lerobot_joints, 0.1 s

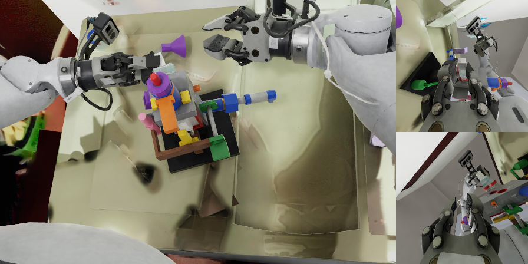R joints -38 -56 33 -64 70 20 55, 493 -33 223, 15 99 -7, -59 3 -81, 22. L joints 21 -54 16 -58 -73 -43 -42, 473 83 157, 23 -97 -13, -7 -15 99, 16. Camera 105 -205 847, 31 25 -92, 11 -97 -23
{"right_j1.pos": -37.7, "right_j2.pos": -56.3, "right_j3.pos": 32.5, "right_j4.pos": -63.6, "right_j5.pos": 70.1, "right_j6.pos": 19.6, "right_j7.pos": 55.5, "right_grip.pos": 18, "left_j1.pos": 21.4, "left_j2.pos": -53.7, "left_j3.pos": 16.3, "left_j4.pos": -57.9, "left_j5.pos": -73.4, "left_j6.pos": -42.9, "left_j7.pos": -42.4, "left_grip.pos": 13}

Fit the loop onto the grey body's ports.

{"right_j1.pos": -37.4, "right_j2.pos": -56.4, "right_j3.pos": 32.4, "right_j4.pos": -63.4, "right_j5.pos": 70.0, "right_j6.pos": 19.8, "right_j7.pos": 55.7, "right_grip.pos": 18, "left_j1.pos": 26.1, "left_j2.pos": -59.3, "left_j3.pos": 10.4, "left_j4.pos": -47.8, "left_j5.pos": -79.2, "left_j6.pos": -42.1, "left_j7.pos": -54.2, "left_grip.pos": 0}
